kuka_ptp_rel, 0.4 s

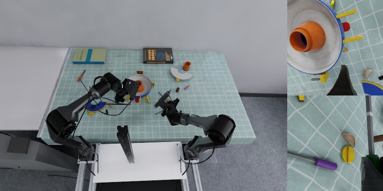R joints 46 81 -26 -79 37 66, 276 -190 102, 74 -10 -67, 46 -64 61, 15. L joints -43 86 -78 4 67 72, 269 81 218, 27 -17 -95, -87 38 -32, 58. Camera -194 -8 968, 52 -2 -85, -1 -100 2

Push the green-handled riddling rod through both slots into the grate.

R: PTP_REL {A1 3.54, A2 4.01, A3 -1.44, A4 -8.87, A5 -1.07, A6 -0.12}
R: GRIP(0.0)
L: PTP_REL {A1 4.05, A2 1.09, A3 -1.25, A4 -9.40, A5 -1.13, A6 -5.56}
L: GRIP(58.0)
